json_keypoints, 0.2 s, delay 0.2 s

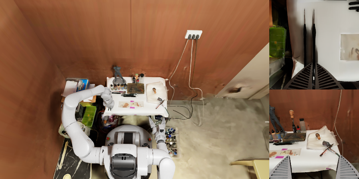R 355 -247 154, 93 3 -38, 1 -100 -5, 119. L 504 189 18, 5 0 -100, 0 -100 0, 4. Camera -115 -44 1391, 52 0 -85, 2 -100 2
{"right": {"points": [243.7, -250.2, 199.1, 354.1, -177.8, 157.2, 355.3, -316.1, 150.3]}, "left": {"points": [497.8, 188.9, 138.1, 503.8, 177.3, 18.2, 504.0, 201.5, 18.3]}}

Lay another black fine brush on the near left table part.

{"left": {"points": [497.4, 188.4, 138.1, 504.2, 171.0, 18.2, 504.1, 206.5, 18.3]}}
